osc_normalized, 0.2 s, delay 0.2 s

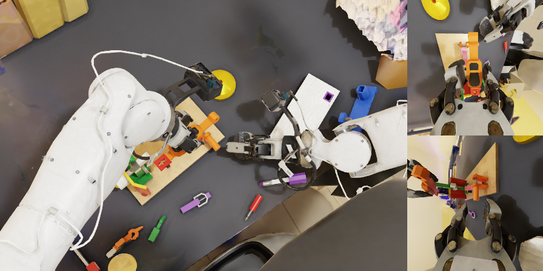R 366 -139 63, 64 69 -35, 6 -50 -87, 36. L 413 -62 158, -15 -34 -93, -98 -11 19, 37. Camera 208 46 1001, 22 -15 -96, -56 -83 0

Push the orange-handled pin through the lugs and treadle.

[0.000, 0.000, 0.000, 0.000, 0.000, 0.000, 0.38, 0.008, 0.016, -0.067, 0.054, -0.045, -0.010, 1.00]
